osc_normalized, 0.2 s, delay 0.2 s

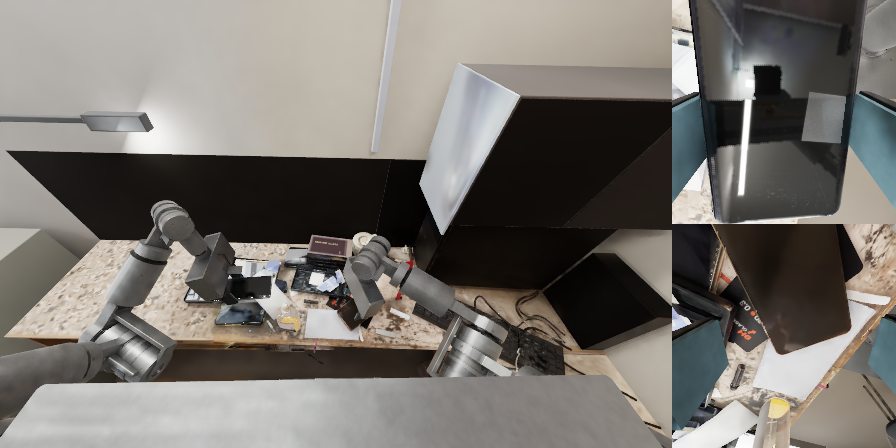R 410 -72 90, 0 14 -99, -95 -32 -5, 82. L 415 277 178, -6 -22 -97, -99 -10 8, 74. Base. Camera 72 1 774, 71 -2 -70, -2 -100 2

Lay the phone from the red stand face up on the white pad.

[0.056, -0.096, -0.074, 0.043, 0.033, 0.199, -1.00, 0.000, 0.000, 0.000, 0.000, 0.000, 0.000, -0.63, 0.000, 0.000, 0.000]
